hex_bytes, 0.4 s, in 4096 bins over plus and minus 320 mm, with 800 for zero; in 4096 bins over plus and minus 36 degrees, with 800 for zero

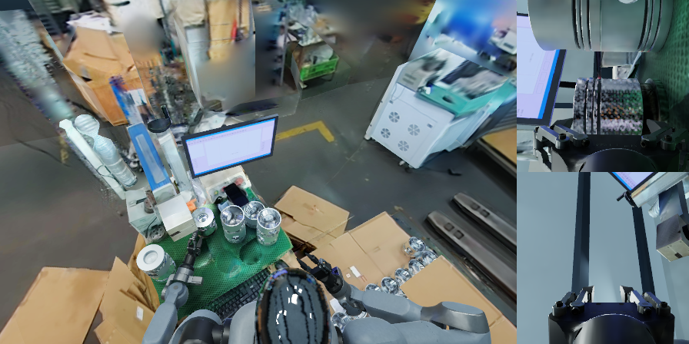R 158 879 318, -69 -66 30, -72 65 -24, 37. L -289 1150 545, 18 0 98, 0 100 0, 103. Camera 1234, 0 78 63, 100 0 0

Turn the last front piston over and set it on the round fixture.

800800800800800800A21804800775800800800000
